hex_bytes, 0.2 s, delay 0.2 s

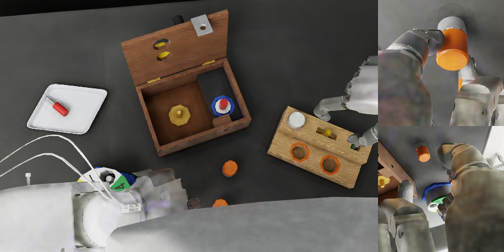R 251 688 195, -13 98 -13, 72 1 -69, 42, tips -51 -72 198, -48 -120 197, -22 -77 97, -3 -81 92, 17 -86 82. L -32 850 70, 0 100 1, 81 -1 59, 26, tips -43 84 194, -41 118 194, -17 81 98, 1 83 91, 21 85 83. Camera 899, 0 96 27, 100 0 0

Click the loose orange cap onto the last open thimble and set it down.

7F18048047F87FB7F48B9800800800800800800800800800800800800800800800803801803800800800FFF800800800800800800800800800800800800800800800
